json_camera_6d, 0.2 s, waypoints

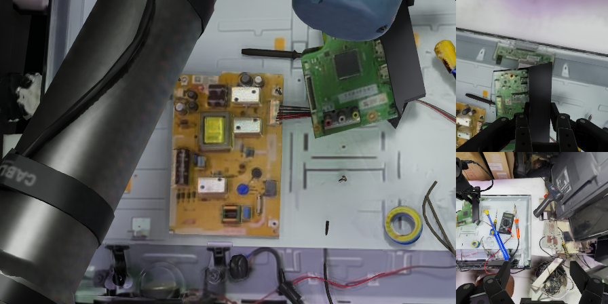R 422 73 490, 20 -24 95, 98 -1 -21, 88. L 168 -161 911, 14 25 96, 98 -17 -10, 33. Camera 995, -18 -22 -96
{"right": {"position": [0.422, 0.073, 0.490], "rotation": [-0.059, -0.970, -0.236, 0.978, -0.010, -0.206], "gripper": 0.088}, "left": {"position": [0.168, -0.161, 0.911], "rotation": [-0.136, -0.952, 0.272, 0.980, -0.169, -0.101], "gripper": 0.033}}

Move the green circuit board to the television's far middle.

{"right": {"position": [0.422, 0.073, 0.490], "rotation": [-0.059, -0.970, -0.236, 0.978, -0.010, -0.206], "gripper": 0.088}, "left": {"position": [0.183, -0.158, 0.938], "rotation": [-0.133, -0.952, 0.277, 0.981, -0.166, -0.098], "gripper": 0.000}}
